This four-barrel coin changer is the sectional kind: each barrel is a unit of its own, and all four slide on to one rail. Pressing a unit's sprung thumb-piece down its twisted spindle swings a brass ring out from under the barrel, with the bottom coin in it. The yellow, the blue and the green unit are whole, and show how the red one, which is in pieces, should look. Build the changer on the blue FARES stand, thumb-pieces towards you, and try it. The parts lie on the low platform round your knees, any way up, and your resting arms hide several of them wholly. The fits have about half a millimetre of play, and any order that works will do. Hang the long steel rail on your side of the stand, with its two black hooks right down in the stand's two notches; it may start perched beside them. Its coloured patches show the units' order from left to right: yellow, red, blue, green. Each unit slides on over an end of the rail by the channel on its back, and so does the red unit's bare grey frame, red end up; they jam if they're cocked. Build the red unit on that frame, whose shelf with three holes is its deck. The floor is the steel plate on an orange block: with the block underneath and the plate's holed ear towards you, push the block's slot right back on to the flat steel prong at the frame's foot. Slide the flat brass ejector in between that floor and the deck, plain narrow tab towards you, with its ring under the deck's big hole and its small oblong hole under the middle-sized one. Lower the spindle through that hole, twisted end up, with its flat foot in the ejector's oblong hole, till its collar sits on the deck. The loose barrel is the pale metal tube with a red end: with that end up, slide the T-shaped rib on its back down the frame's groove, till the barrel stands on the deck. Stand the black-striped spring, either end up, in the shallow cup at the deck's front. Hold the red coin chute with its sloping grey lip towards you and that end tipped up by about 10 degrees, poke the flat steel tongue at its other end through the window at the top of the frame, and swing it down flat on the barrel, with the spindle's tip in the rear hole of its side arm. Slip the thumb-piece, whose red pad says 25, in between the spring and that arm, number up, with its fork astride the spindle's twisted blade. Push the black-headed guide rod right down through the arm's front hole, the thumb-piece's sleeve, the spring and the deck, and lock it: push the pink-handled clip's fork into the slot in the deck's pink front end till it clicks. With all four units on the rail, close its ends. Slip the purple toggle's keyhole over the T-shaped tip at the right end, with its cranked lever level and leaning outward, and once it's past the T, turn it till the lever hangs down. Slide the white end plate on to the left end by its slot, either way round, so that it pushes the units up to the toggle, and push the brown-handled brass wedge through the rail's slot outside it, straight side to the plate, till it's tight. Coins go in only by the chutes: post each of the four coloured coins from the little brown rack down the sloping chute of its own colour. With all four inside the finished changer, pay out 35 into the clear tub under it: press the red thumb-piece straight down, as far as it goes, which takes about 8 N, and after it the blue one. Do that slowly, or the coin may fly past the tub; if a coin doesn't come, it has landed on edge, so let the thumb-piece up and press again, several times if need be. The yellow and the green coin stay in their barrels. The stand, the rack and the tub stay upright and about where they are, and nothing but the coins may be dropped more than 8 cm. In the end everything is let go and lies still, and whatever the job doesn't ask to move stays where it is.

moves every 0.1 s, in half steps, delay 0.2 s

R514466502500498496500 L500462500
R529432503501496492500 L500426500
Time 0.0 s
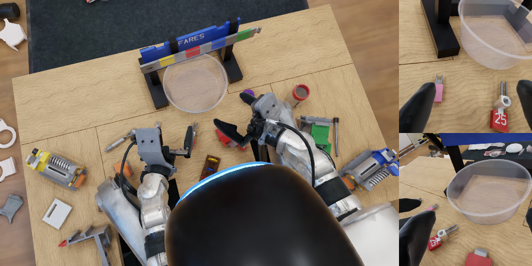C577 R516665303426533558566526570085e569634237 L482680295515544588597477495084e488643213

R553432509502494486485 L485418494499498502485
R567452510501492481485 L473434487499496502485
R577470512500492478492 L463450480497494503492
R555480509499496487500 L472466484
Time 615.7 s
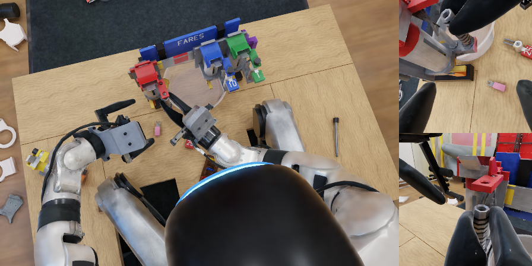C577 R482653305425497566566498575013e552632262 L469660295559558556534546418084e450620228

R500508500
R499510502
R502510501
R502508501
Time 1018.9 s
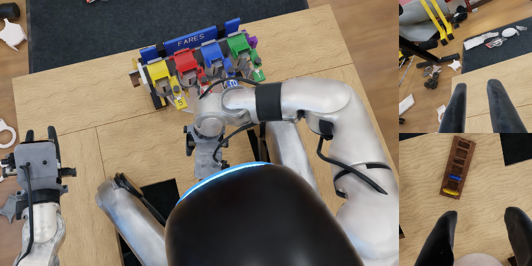C577 R502672278490596472401492510044e548607285 L430629282472526592590540516020e445601196

R512522487489514495500
R512518492491512496500
R512518487491510496500
R512518486491510496500
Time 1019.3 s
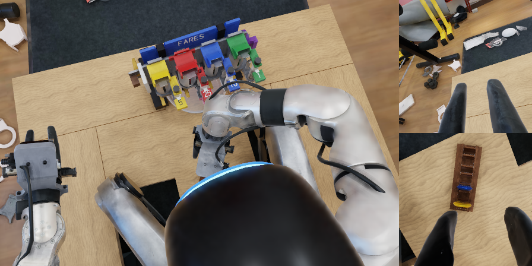C577 R505676277489594468402495520044e549610283 L430629282472526592590540516020e445601196

R512516487493510497500
R510516487493510497500
R512516487493510497500
R511516489493510497500
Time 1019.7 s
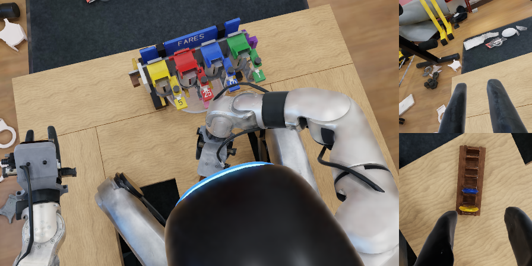C577 R506678276488593465403497526044e550612283 L430629282472526592590540516020e445601196

R507512488494506498500
R506508492
R501504492
R502504490
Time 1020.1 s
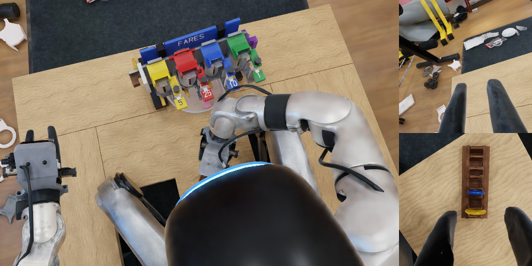C577 R508680276488593464405499530044e551613282 L430629282472526592590540516020e445601196

R502504490
R502502490
R502502490
R502502490
R502502490
R502502490
R502502490
R502502490
R501502492
R503504493
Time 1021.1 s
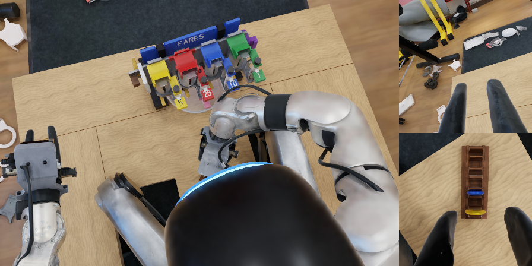C577 R508680275488593464405499530044e551613282 L430629282472526592590540516021e445601196

R503504493
R503504493
R501502492
R501502492
R502502494
R502502494
R502502494
R502502494
R502502494
R500500496
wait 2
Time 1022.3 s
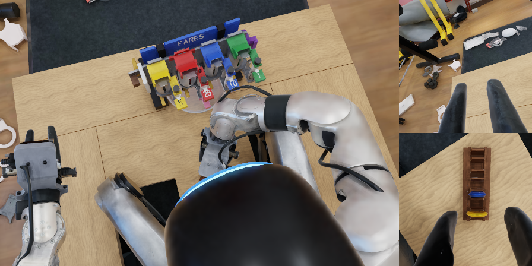C577 R508681274488592463405500530044e550614281 L430629282472526592590540516021e445601196

hold
R496512488497502501500
R495522481
R494528482497506501500
R500520496
R501518498
R501516498
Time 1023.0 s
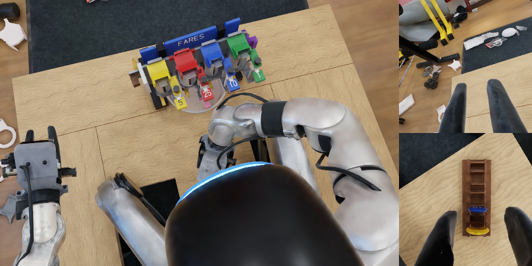C577 R506684271486591461405499533044e550616280 L430629282472526592590540516021e445601196

R501518498
R502514501
R503514499
R502516496
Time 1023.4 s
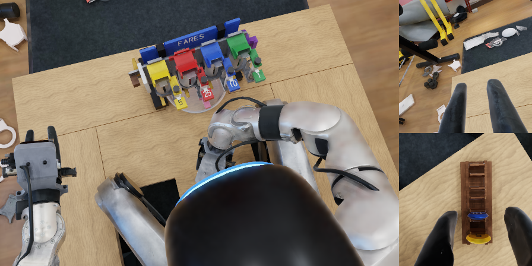C577 R506686270486591461406500534044e549617279 L430629282472526592590540516021e445601196

R502516496
R503512499
R504506502
R504504502
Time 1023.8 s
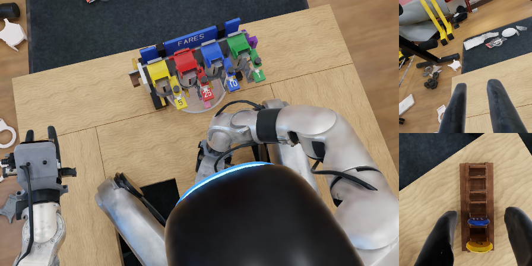C577 R506688269486591461406499534044e548618278 L430629282472526592590540516021e445601196

R502504501
R504504502
R504502502
R504502502
R504502502
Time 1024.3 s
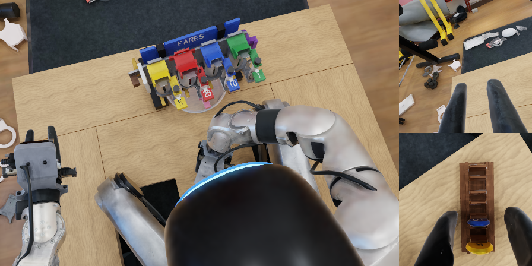C577 R506688269486591461406499533044e548618278 L430629282472526592590540516021e445601196

R504502502
R504502502
R504502502
R504502502
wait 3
R501502503
R502502505
R502500505498500499460
R499500502498500499460
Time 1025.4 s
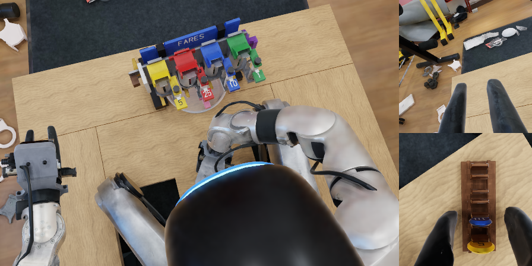C577 R506689269486591462406500533044e548618278 L430629282472526592590540516021e445601196

R497500501500500500471
R497500501500500500481
R497500501500500500481
R497500501500500500481
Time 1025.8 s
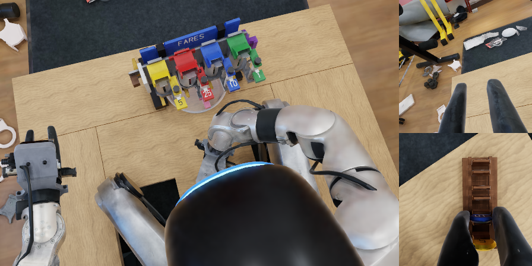C577 R507689270487591461406500533021e548618278 L430629282472526592590540516021e445601196

hold
hold
hold
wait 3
R498490499
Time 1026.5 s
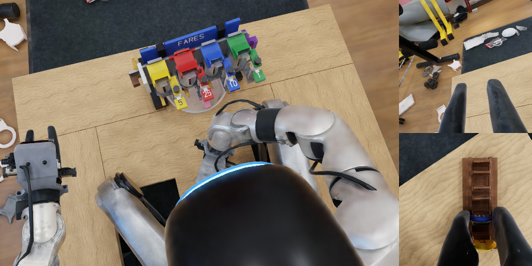C577 R507689270487591461405500532021e548618279 L430629282472526592590540516021e445601196

R499482497
R499466497
R496454498
R487434510506492507490
R477418519513484512490
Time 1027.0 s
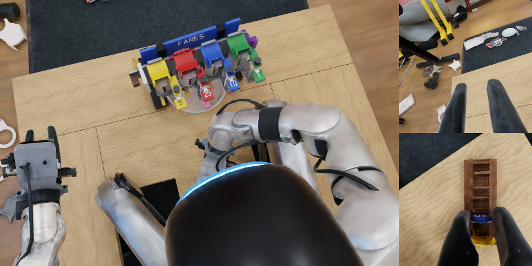C577 R507683271487592463405500532021e550615281 L430629282472526592590540516021e445601196

R471416529519478516490
R469424533524474516490
R470430535528472516490
R471430538530472517490
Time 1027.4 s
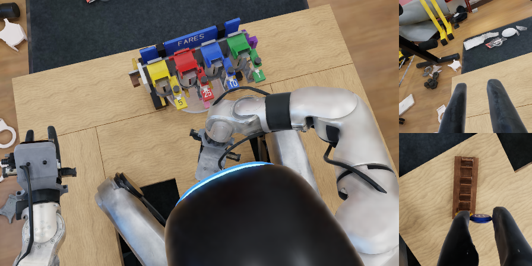C577 R502670276484595472403489520021e552607285 L430629282472526592590540516021e445601196

R475428540533474515490
R475428540534476516490
R478426538537476515490
R479426541537478515490
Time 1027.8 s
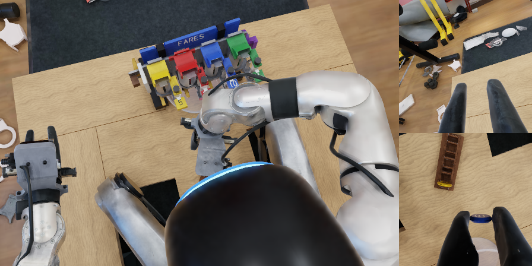C577 R499660283480597486402480504021e552600287 L430629282472526592590540516021e445601196

R481424542540482514490
R483424543540482512490
R489426543541484510490
R494430547543486511490
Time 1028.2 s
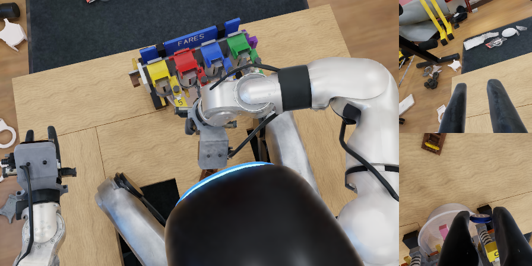C577 R496648290473596506404474486021e554593288 L430629282472526592590540516021e445601196

R503438551543488507490
R509444558544490503490
R525464564543492496490
R537482563537494489490
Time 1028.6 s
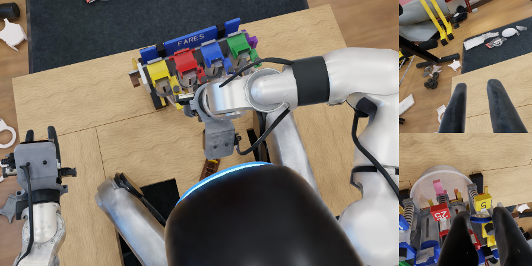C577 R497638299469591527407476473021e557588288 L430629282472526592590540516021e445601196

R537494552529496488490
R532496543522498489490
R530496538519498490490
R526496532515500491490
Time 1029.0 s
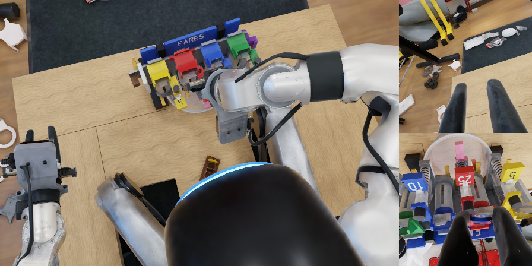C577 R503637307474587542406488467021e560586287 L430629282472526592590540516021e445601196

R522496526511500494490
R517496522509500495490
R516496519509500495490
R514496519509500495490
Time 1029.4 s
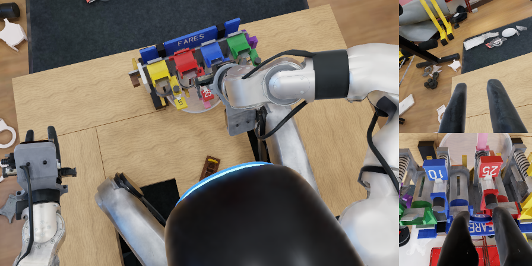C577 R507637312478585547406495465021e562585287 L430629282472526592590540516021e445601196

R516494519508500497490
R516494519508500497490
R513496516507502499490
R506496511
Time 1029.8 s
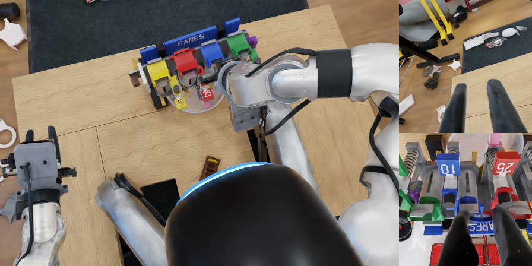C577 R509637313479584549406498465021e562585286 L430629282472526592590540516021e445601196

R503494508
R501494507
R501494507
R501494507
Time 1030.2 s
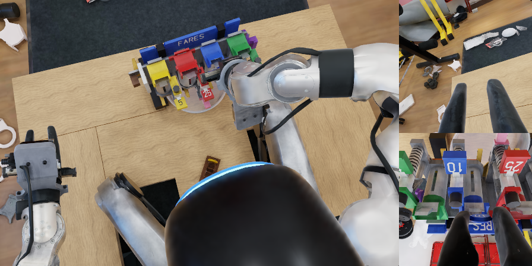C577 R510637314480584551406499465021e563585286 L430629282472526592590540516021e445601196

R501494507
R502494505
R501494507
R501494507
R501494507
R502494505
R502494505
R500494504
R500494504
R500494504
R500494504
R500496504
R500496504
R500494504
R500494504
R500496504
R500496504
R500494504
R500496504
R500496504
R500494504
R500494504
R500494504
R500494504
R500494504
R500494504
R500494504
R500494504
R499496502
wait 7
R498504506493500495490
R496508509485498494490
R500508506485500494490
R501512503483500493490
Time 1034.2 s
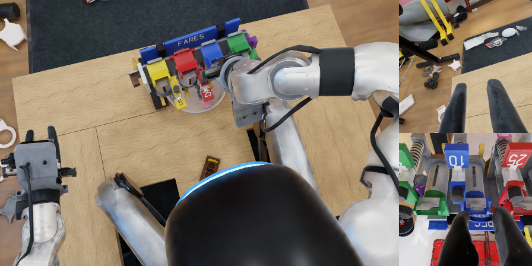C577 R510636316481584550406500465021e562584286 L430629282472526592590540516021e445601196

R497514501480500492490
R499512502483500493490
R502510501491500496490
R503506497
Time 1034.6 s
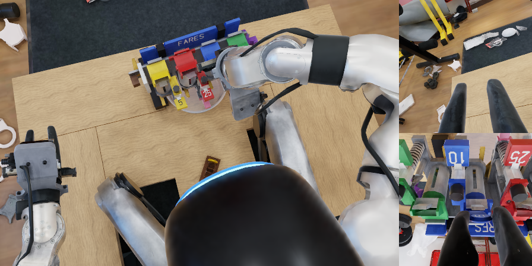C577 R509638317485589542406500465021e559584287 L430629282472526592590540516021e445601196

R500504496
R500504496
R502504496
R500504496
R500504496
R502504496
R500504496
R500504496
R502504496
R500504496
R500504496
R502504496
R500504496
R500504496
R502504496
R500504496
R500504496
R502504496
R502504496
R500504496
R500504496
R502504496
R500504496
R500506496
R500508494
R500506494
R500506496
R500506496
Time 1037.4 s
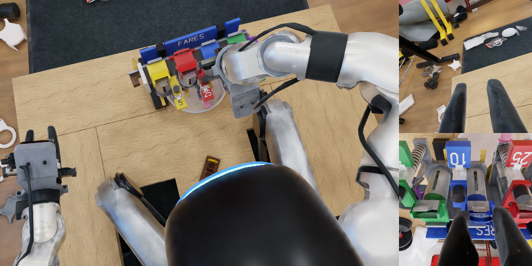C577 R510638318485590542406500466021e559584287 L430629282472526592590540516021e445601196

R500506496
R500506496
R500506496
R500506496
R500506494
R500506494
R502504496
R501504498
R501504498
R501504498
R502504496
R502504496
R502504496
R501502498
R501502498
R502504496
R501502498
hold
R502502496
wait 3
R499504502
R498508504497500501490
R498510506
R500510506
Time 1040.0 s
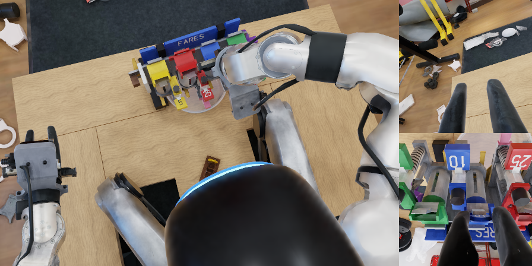C577 R509639317484590541406499465021e558584287 L430629282472526592590540516021e445601196

R501508503
R502506501
R501506498
R501506498
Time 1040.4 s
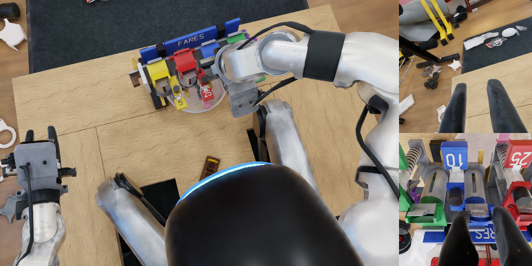C577 R509640318484590540406498466021e558584287 L430629282472526592590540516021e445601196

R501506498
R501504498
R501504498
R501506498
R502506496
R501504498
R502504496
R502504496
R502504496
R501504498
R503504499
R503504499
R501504498
R501504498
R501504498
R501504498
R502504496
R501504498
R501504498
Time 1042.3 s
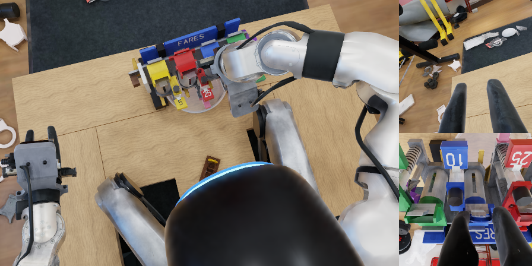C577 R509640318484590540406498466021e558584287 L430629282472526592590540516021e445601196

R501504498
R501504498
R504504500
R506506500
R504504500
R504504500
R506504500
R506504500
R504504500
R504504500
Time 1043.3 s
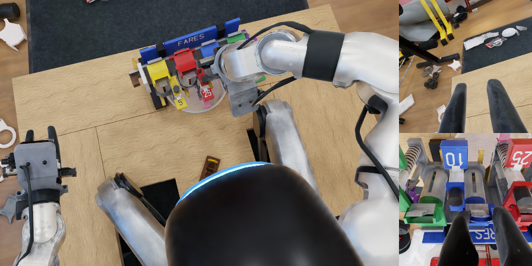C577 R509640318483590540406498465021e558584287 L430629282472526592590540516021e445601196

R507504499
R505504498
R504504500
R504504500
R504504500
R504502500
R505502498
R505504498
R504504500
R504502500
R504502500
R504504500
R504502500
R504502500
R505504498
R504502500
R504502500
R504504500
R504502500
R504502500496500498514
R505504498496500498509
R504502500499500497506
hold
R497496501
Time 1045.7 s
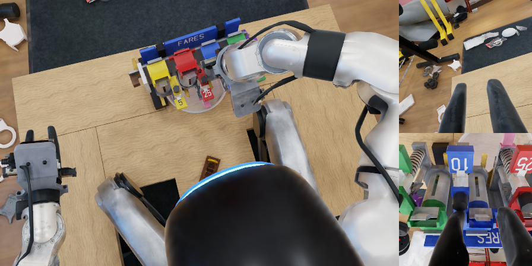C577 R510641318485591539407499464029e558585287 L430629282472526592590540516021e445601196

R497496501
R497496503
R497496503
R497496503
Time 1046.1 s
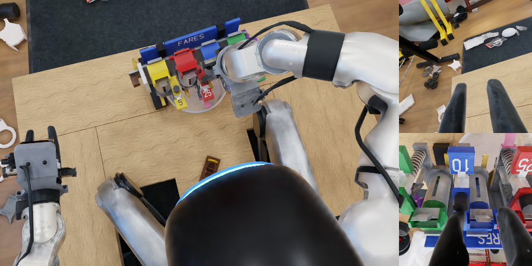C577 R510641318485591539406500465029e558584287 L430629282472526592590540516021e445601196

R498494504
R498496504
R498494504
R498494504
R499496502
R498496504
R497494503
R498494504
R498494504
R498494504
R498494504
R498494504
R498494504
R498494504
R498496504
R499496502
hold
R499496502
R497496501
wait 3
R499492497
R500486496
R503474488
R502466484
R488468461497494501519
R469472440494486500519
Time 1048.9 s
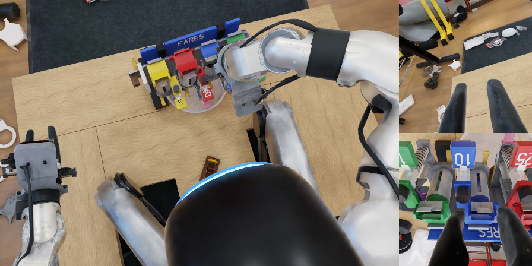C577 R511637318485590540406500466029e558583287 L430629282472526592590540516021e445601196

R455490430492482499511
R451506430492480499500
R448516431492480499500
R468508457496488500500
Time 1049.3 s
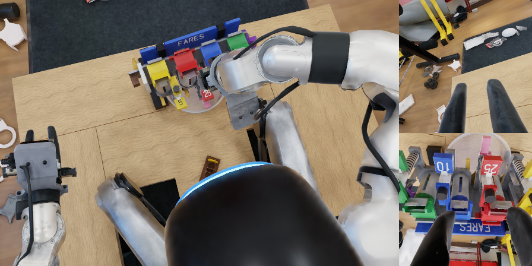C577 R503635305482592535411500455048e556582287 L430629282472526592590540516021e445601196

R472516456491494501500
R471528449487496501500
R466538434481496499500
R480550444477508499500
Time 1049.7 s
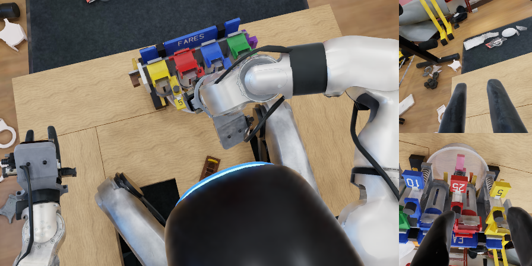C577 R497638296480594528413497450048e551585288 L430629282472526592590540516021e445601196

R491560453472520499500
R503566467472530499500
R505562476472534499500
R511562483475536498500
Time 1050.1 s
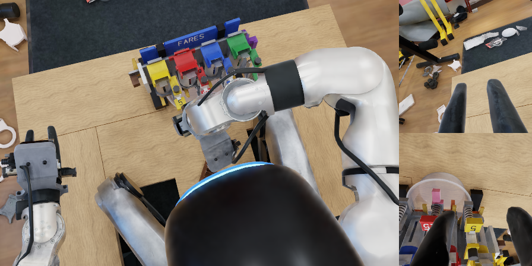C577 R495647289483597517410491458048e548590288 L430629282472526592590540516021e445601196

R515562485475538498500
R519562484477538497500
R521562485478538495500
R523562481479536494500
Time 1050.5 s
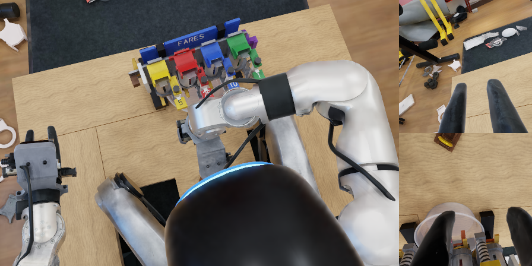C577 R498658286486599505402487482048e548598288 L430629282472526592590540516021e445601196

R525562480479538494500
R528558479481536492500
R526552478483530493500
R521542480488524493500
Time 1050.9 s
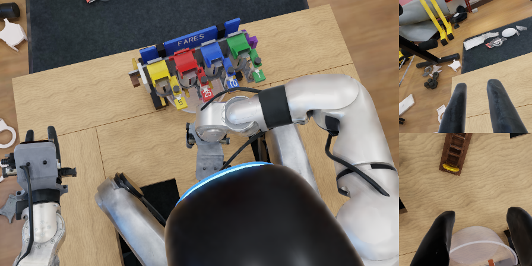C577 R503670283491599495401491509048e549605286 L430629282472526592590540516021e445601196

R520534482490520494500
R518528483492516494500
R516522483491512496500
R511520483493508497500
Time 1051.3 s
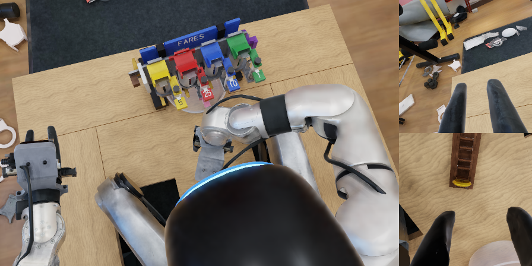C577 R506675281493599491403495522048e550609284 L430629282472526592590540516021e445601196

R511518485493508497500
R510516487495508496500
R511516485495508496500
R509516484494506498500
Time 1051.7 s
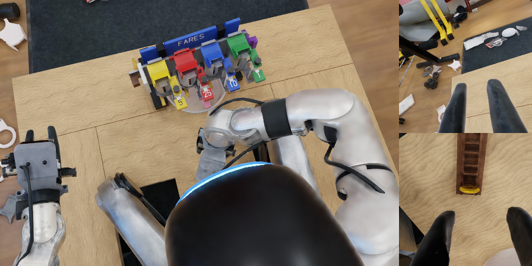C577 R508678280495599489404498528048e551611283 L430629282472526592590540516021e445601196

R508512486494502498500
R505508489
R503504488
R503504488
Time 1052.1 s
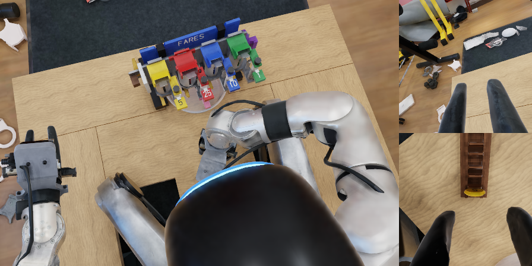C577 R509679280495599488405499531048e551611283 L430629282472526592590540516021e445601196

R501504487
R503504488
R503504488
R503504488
R502504490
R503504488
R503504488
R503504488
R503504488
R503504488
R503504488
R503504488
R502502490
R501502492
R500500496
